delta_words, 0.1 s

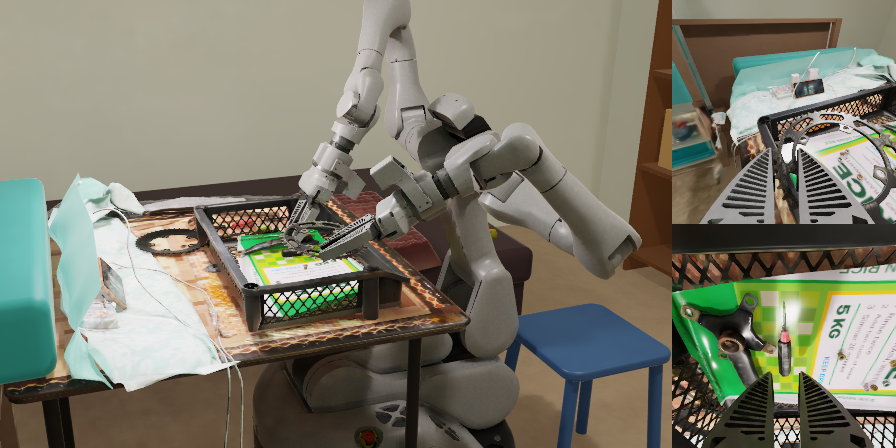R -104 664 1716, -47 87 -16, 32 0 -95, 34. L -15 557 1380, -85 53 3, 4 1 100, 30. Camera 720, 0 34 94, 100 0 0

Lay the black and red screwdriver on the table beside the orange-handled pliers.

R down 14 away 1 tipaway 0 close 2 L close 30
